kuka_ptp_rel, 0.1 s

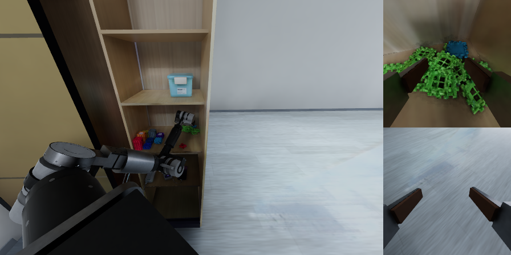R joints 111 -76 -85 -78 17 52 -8, 703 -486 -210, 75 -1 -66, -2 -100 0, 74. L joints -137 -89 77 -71 18 69 -10, 872 710 56, 69 32 -65, 43 -90 0, 55. Torso joints 494. Base. Head 40 29. Camera 113 35 584, 67 57 -48, 64 -77 -1

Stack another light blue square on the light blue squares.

L: PTP_REL {A1 -2.10, A2 1.00, A3 0.89, A4 5.40, A5 -1.23, A6 -3.42, A7 -0.05}
L: GRIP(59.7)
